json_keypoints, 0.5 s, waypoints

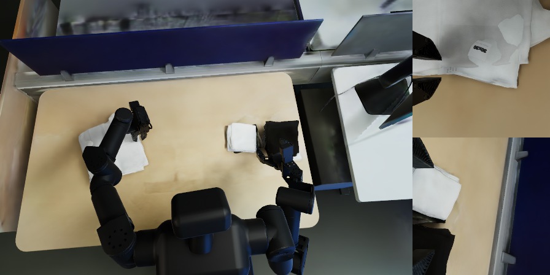R 375 -333 224, 80 21 -57, 26 -96 2, 108. L 500 316 53, -10 30 -95, 30 -90 -32, 28. Camera 75 -26 1302, 31 -2 -95, -8 -100 -1
{"right": {"points": [279.7, -358.4, 292.3, 358.3, -271.5, 223.1, 392.2, -395.0, 225.1]}, "left": {"points": [512.5, 279.7, 166.9, 507.0, 294.8, 45.6, 492.8, 337.5, 60.9]}}

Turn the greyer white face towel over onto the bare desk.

{"left": {"points": [504.3, 291.8, 143.4, 497.6, 309.0, 22.5, 483.6, 350.6, 38.3]}}
